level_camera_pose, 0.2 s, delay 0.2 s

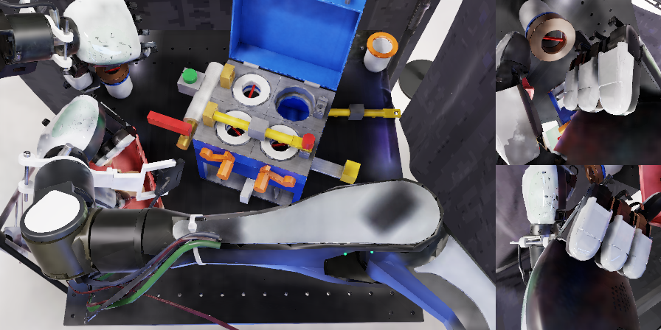R -175 640 267, -7 100 -2, 36 1 -93, 54, tips 30 111 74, 32 30 80, 25 75 6, 39 75 -6, 52 74 -22. L -200 656 450, 4 100 0, 81 -3 59, 48, tips 22 -104 71, 21 -31 74, 23 -72 9, 39 -70 -3, 56 -67 -12. Camera 721, 1 92 40, 100 -1 0
R456660317493600498536501407054t500500500i500500500m500500500r500500500l500500500 L450664362504600500581497559048t500500500i500500500m500500500r500500500l500500500

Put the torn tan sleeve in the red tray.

R466652313488599498532502405061t500499500 L450667361502600499581499559000
